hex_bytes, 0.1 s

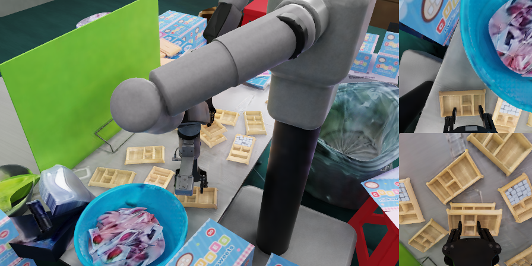R 17 790 1023, 0 100 0, 59 0 -81, 35. L -30 805 710, 0 100 0, -100 0 8, 55. Camera 849, 0 64 77, 100 1 0

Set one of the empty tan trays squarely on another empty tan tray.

7FE7FF85A800800800AB17F77FE8568008008003B4
